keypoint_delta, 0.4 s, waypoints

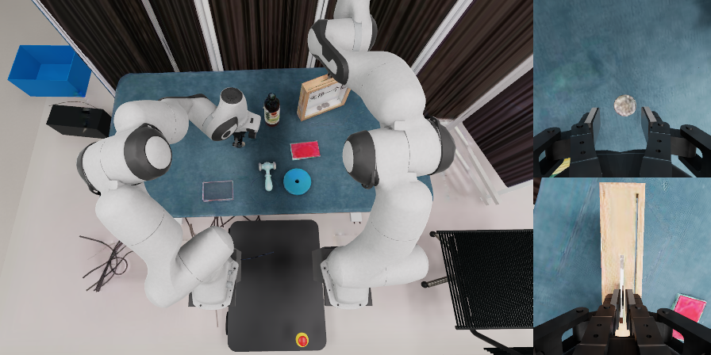R 237 886 696, 1 100 -2, 39 -2 -92, 6. L -121 1102 524, -1 100 0, -19 0 -98, 40. Camera 1136, -1 95 30, 100 1 0

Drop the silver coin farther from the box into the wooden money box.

R499511503496500507499500499 L500510496502500500502500501
